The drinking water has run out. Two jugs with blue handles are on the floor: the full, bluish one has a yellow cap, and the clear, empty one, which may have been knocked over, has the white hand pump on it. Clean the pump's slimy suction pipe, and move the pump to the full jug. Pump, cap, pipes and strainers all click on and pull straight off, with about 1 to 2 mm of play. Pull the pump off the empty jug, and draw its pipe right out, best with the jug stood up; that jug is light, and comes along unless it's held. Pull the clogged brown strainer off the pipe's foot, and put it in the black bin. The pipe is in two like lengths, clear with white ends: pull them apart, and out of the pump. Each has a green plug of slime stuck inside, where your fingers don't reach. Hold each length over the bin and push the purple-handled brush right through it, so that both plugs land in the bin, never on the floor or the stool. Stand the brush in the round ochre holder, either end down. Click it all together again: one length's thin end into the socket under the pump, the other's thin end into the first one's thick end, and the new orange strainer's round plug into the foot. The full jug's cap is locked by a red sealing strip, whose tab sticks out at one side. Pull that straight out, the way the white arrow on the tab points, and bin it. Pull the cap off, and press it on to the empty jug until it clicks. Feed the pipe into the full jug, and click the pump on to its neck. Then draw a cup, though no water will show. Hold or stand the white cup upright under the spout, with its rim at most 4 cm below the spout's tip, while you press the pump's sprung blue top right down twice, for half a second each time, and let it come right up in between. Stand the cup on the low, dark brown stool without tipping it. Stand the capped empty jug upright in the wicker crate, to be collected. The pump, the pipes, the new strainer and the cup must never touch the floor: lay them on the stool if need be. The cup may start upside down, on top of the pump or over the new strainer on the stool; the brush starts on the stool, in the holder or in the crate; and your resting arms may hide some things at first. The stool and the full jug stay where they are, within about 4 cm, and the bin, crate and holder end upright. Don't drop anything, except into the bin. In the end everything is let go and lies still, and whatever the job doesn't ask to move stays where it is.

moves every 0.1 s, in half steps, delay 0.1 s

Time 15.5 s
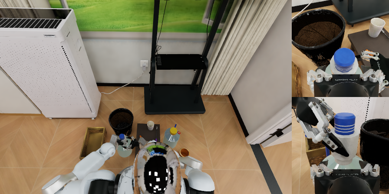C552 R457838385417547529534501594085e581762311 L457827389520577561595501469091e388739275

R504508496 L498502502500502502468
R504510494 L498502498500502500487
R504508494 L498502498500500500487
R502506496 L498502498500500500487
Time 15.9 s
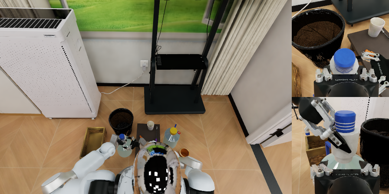C552 R457839385417547529534501594085e580762311 L457827389520577561595501468067e386738278

L498492502
L498482504
L500464504e483472515
Re505494510 L502446506e477464517
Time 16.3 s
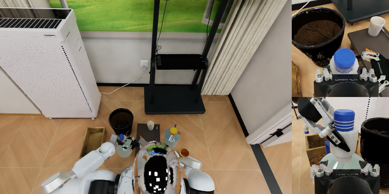C552 R457839385417547529533501594085e580762311 L456827388519578559595500468067e386736278

R504504502e507492512 L507416512
R504502500 L508406506
L504380506
L504360508
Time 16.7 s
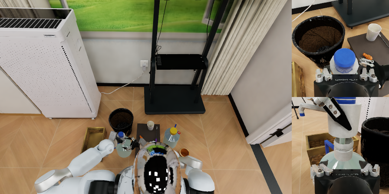C552 R457840384417547529533501594085e581761312 L456813387519579559595500468067e381728280

L507346514e469422518
L507348512e471418522
R516482495 L505350510
R534466490 L506352508
